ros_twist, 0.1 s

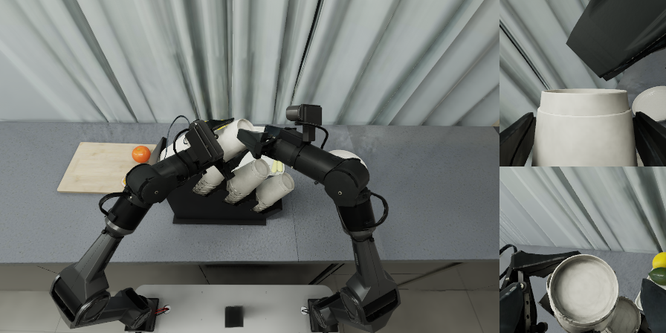R 293 -50 459, 66 72 -22, 56 -67 -50, 83. L 306 -8 429, 67 -73 -12, -67 -53 -52, 68. Camera -82 -27 883, 56 -2 -83, 1 -100 3

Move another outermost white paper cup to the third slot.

right_twist: {linear: {x: 0.000, y: 0.000, z: 0.000}, angular: {x: 0.00, y: 0.00, z: 0.00}}
right_gripper: {position: 0.084}
left_twist: {linear: {x: 0.001, y: 0.000, z: -0.011}, angular: {x: 0.02, y: 0.01, z: -0.03}}
left_gripper: {position: 0.064}
